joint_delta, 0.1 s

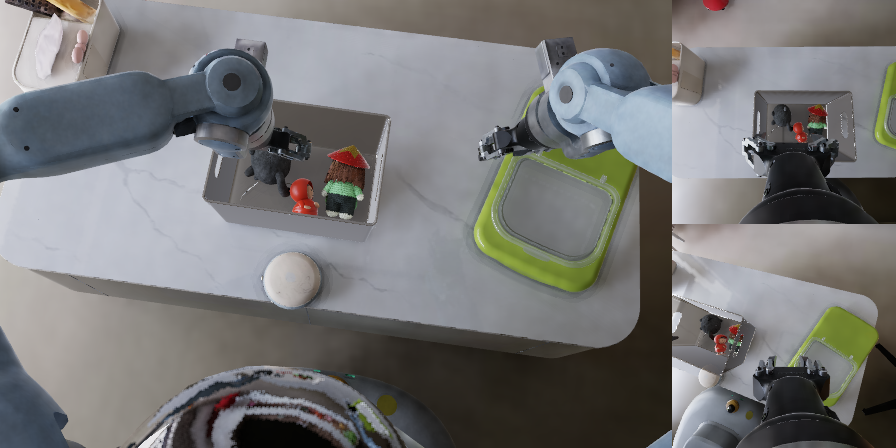R joints 64 52 -118 96 140 -38 16, 515 -216 198, 16 13 -98, 31 -95 -8, 55. L joints -28 -46 68 -106 -156 25 -74, 471 141 187, 19 0 -98, -2 -100 0, 103. Camera 98 -18 1078, 29 4 -96, 14 -99 0

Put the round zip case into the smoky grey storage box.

R500500500500500500500501 L504516504426507451486501
